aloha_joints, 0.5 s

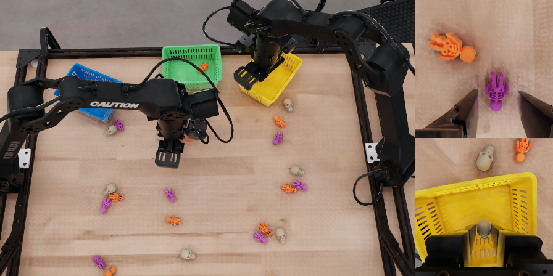R joints -44 123 91 -58 0 2, 274 -171 40, -1 -1 -100, -70 72 -1, 19. L joints 14 126 92 -56 0 22, 97 59 26, -1 0 -100, -99 14 1, 26. Camera -271 -28 1006, 36 0 -93, -2 -100 -1
[0.243, 2.198, 1.612, -0.981, 0.003, 0.380, 0.33, -0.763, 2.152, 1.581, -1.020, 0.002, 0.042, 0.24]

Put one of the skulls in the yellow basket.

[0.244, 2.207, 1.599, -0.962, 0.005, 0.377, 0.34, -0.760, 2.158, 1.551, -0.980, 0.009, 0.048, 0.00]
